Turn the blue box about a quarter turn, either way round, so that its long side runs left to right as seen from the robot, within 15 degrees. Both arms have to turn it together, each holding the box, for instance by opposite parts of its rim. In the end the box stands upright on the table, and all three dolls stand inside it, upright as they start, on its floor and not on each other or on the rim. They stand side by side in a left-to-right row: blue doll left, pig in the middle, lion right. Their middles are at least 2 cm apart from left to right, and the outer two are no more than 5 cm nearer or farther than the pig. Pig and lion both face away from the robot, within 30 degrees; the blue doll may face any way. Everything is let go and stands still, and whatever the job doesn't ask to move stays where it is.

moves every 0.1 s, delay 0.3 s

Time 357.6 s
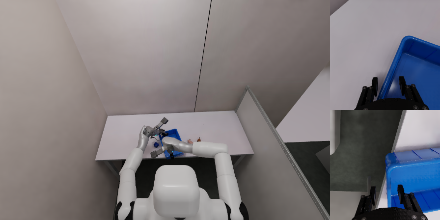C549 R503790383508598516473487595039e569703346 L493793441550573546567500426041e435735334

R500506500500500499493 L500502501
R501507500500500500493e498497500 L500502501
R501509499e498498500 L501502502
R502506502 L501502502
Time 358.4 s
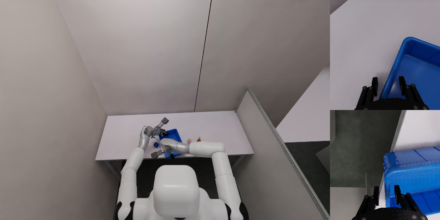C549 R505794385513597518472486595023e565702346 L494794442550573546567500426035e437734335

R499502499500501501491 L500500500500500499477
R499502499500501500491 L500500499499500500477
R499501498
hold
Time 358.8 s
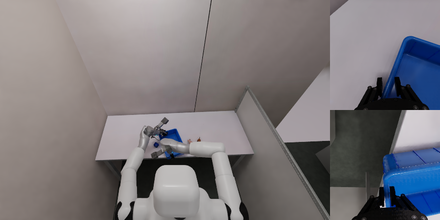C549 R505795385513597518472486595011e564702346 L494794442550573546567501426024e437734335

hold
hold
hold
R502491501499497500491 L499491501500499500490
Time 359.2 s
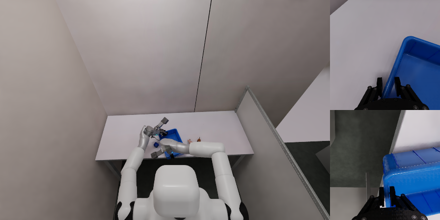C549 R505795385513597518473486595011e565701346 L494794442550573546567500426024e437734335

R505481503499495500491 L497481501500497500490
R510465509501491500491 L494464504502495499490
R513455513501488500491 L490454506502493499490
R517461519501485500491 L487461507502490500490
R520471523502482500491e520466495 L486471507502489500490
R522483523501481500491e518471494 L486484503501489500490
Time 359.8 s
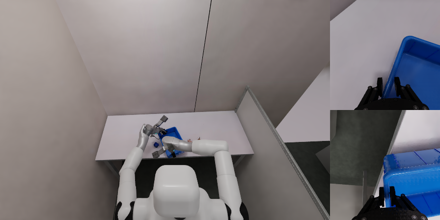C549 R508787386511598518464487592011e569696346 L492786442548574547571499430023e435734334

R522487525501481499491 L486490503501488500480
R521492526501482499491 L489495501501488499482
R520494527501482500491 L490496500501488499483
R519495529501482500491 L491497499501488500484
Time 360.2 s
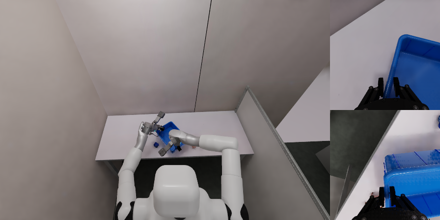C549 R515778393505598520440487579011e577685344 L486777444539574555582500442019e433736333

R519495530501482500491 L492497499502488500490
R518496531501481500491 L494498498501488499490
R516497532501482500491e499498500 L495499496501488499490e514512492
R514501533501482500491e494503502 L496502496501488500490e515512491
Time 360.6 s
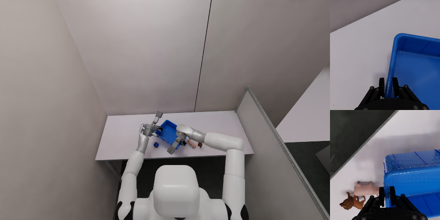C549 R523777403500598521421487559011e582683343 L481776443528574561591500458016e437742329

R514503533501482500491 L497505495501489500490
R511512531501484500491 L500513495500490499490
R509520529500485500491 L500521495500490499490
R506516520500490500491 L501518496500493499490
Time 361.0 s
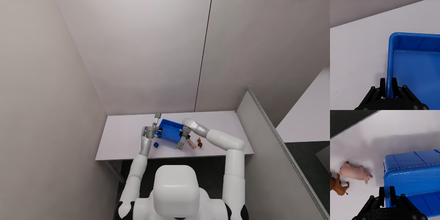C549 R530778416494598521407487534011e581685343 L478777442517573566597501474012e444747325

R504519512500495500491 L502521497500496500491
R500524511501495501491 L500525499500496500492e495503496
R500524508500496500491 L500526497499497500492e492502497
R499519506500497500491 L499520498
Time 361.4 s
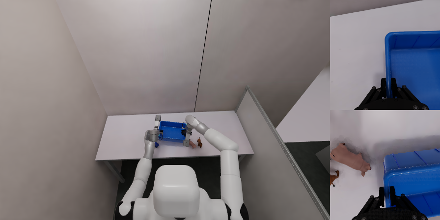C549 R534785425490598519402487516011e575692345 L478784441510573568599500486010e450751321

R500512506 L500514499500499501492
R500509505500499500491 L501512498
R500503504500499500519 L502507499500499500520
R500501502501500500519 L502504499500500500520e496500500
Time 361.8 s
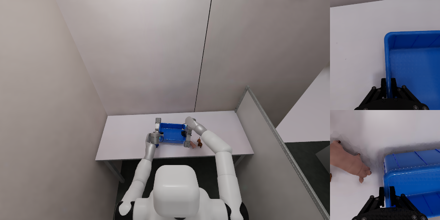C549 R535793428489598518401487510011e569699346 L477792440507573568599500490009e449752320

R500500500500500500515 L501502499500500500515e495499501
L494499501
R502499502 L496498502
L497497502
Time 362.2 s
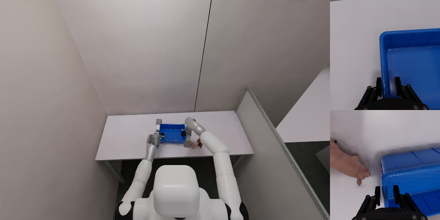C549 R534795429488598519401486510026e567702346 L479795439508574567599498490027e449752319

L498498502
R502492499 L498491501
R503484497 L498484500
R502473499 L500476501
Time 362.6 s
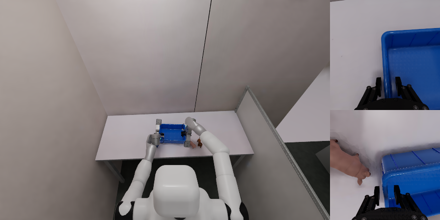C549 R534795429488598518401486510028e567701346 L479795440507573568600499490027e448752320

R501467500 L501473501
R500477501e513490499 L502482501e494496505
R500488503e507498499 L501493501e492497503
R497497501 L498500500
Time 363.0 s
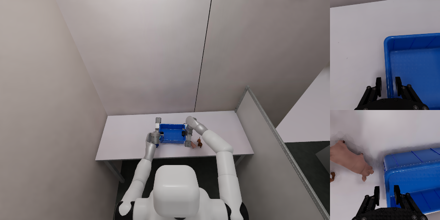C549 R536790427489598517401487510028e571697346 L478788440506574568600500491027e448752320

hold
hold
hold
hold
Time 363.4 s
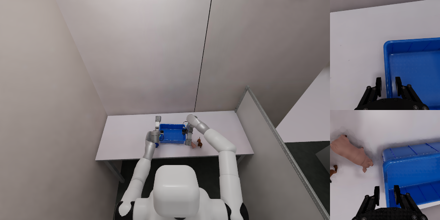C549 R536786427488598519401487510028e574695346 L478785440507573568600500491027e447751321

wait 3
R511500496500499499500 L495497486499507501517
R523501492499499497500 L491494472497513501517
R520498496 L490497479498509501510
R522496496500499497508 L492499479498509501516
R530498492500498496508 L492502470497514501515e452493487
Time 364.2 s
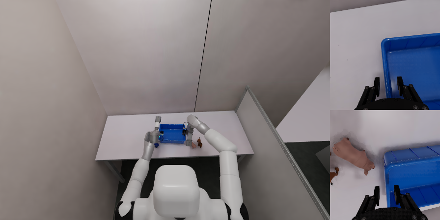C549 R538787425489598517401487509028e576695345 L477784436511574566599500484038e443751320

R531498494500499496505 L487502473498512501509e451490488
R528498494500499496506 L486509474498511503506
R527497493500499496506 L491514473498512502505
R527497493500500496500 L490516475498510502500
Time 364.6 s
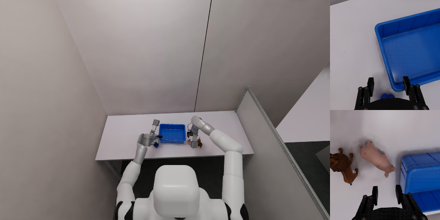C549 R548787422493599516401492508035e583693344 L474783426522576561595499468057e427751316

R518497496 L492511483498507502500e471484493
R514497498500499498500 L495510487499506501500e476483496
R512497499 L493508490500505502500
R511497499 L495508489499504501500
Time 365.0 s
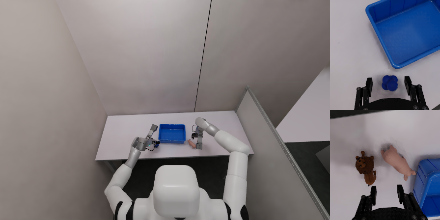C549 R558788418497599514400496507040e589691341 L470788416529578555589499454062e413746311

R509497499500500498500 L497506491499504501500
R508497500 L497506493499503501500e488488499
R507496500 L498505494499503500500e489488500
R507496500 L496504496500503501500
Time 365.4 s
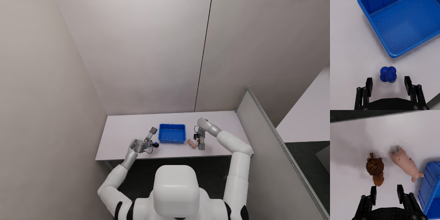C549 R562788417499599514400498506040e591690340 L468791412532579552585500448062e406741309

R507496500501499499500 L497504495
R506497501 L497504495500502501500
R504497501 L499503497e495493501
R502497501 Le496494502
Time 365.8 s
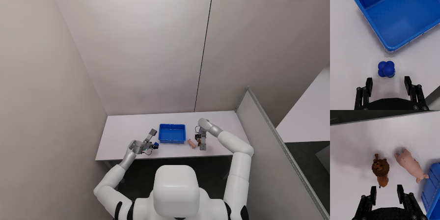C549 R564788416500599513400499506040e592690340 L467793410534580550583500444062e402738309

R502496502 L498499501
R502496503
R502496503
R501497502
